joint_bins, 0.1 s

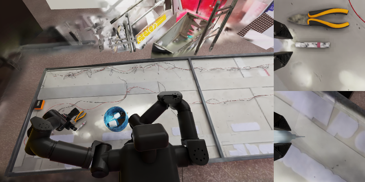R joints -96 -1 102 -130 -99 79 -15, 143 17 100, -2 0 -100, 82 58 -1, 27. L joints 23 120 -27 -100 69 20 -26, 278 576 55, 0 0 -100, -67 -75 0, 28. Camera -21 60 1229, 48 -3 -88, -5 -100 1

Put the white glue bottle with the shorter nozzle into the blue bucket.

121 127 131 129 127 119 131 0 128 128 128 128 128 128 128 70
